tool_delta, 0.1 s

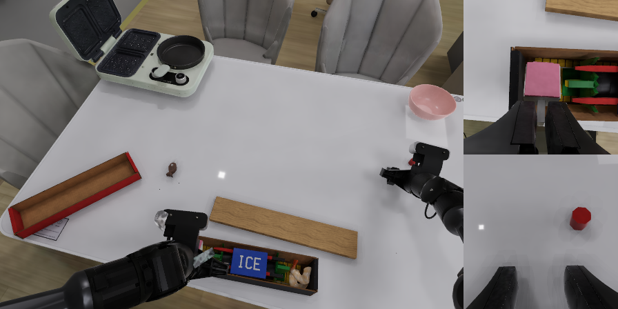R 455 678 384, 19 74 65, 95 3 -30, 33. L -82 587 143, 7 94 32, 98 -1 -20, 5. Camera 695, 0 83 55, 100 0 0

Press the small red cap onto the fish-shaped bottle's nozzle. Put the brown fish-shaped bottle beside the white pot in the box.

R543527488493517504501 L504506511502504498495
